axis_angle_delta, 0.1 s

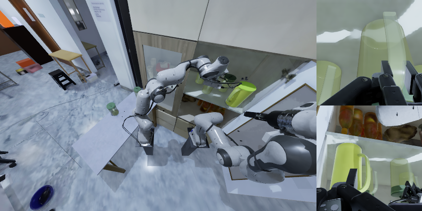R -164 -380 661, 62 -16 -76, 26 97 0, 89. L 292 -345 513, 40 -24 -89, 50 87 -1, 21. Camera -454 136 1104, 63 2 -78, 2 -100 -1

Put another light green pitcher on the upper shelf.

right rotation: -0.73 0.25 0.64 0.1
left position: 2.0 0.1 -0.2; rotation: -0.21 -0.90 0.39 2.6; gripper: 0.0
